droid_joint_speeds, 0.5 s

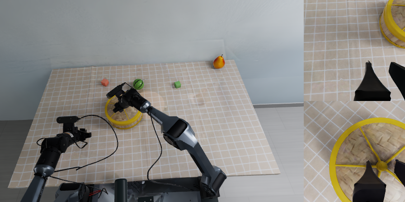R joints 45 135 -123 -1 54 1, 422 110 113, 36 33 -88, 69 -73 1, 44. L joints 0 54 -36 -1 41 1, 248 292 167, 56 -2 -83, -2 -100 0, 34. Camera -89 -42 933, 54 -2 -84, -6 -100 -2

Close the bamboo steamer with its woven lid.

[0.00, -0.07, -0.25, 0.00, 0.32, -0.01, 0.55, 0.00, 0.00, 0.00, 0.00, 0.00, 0.00, 0.65]
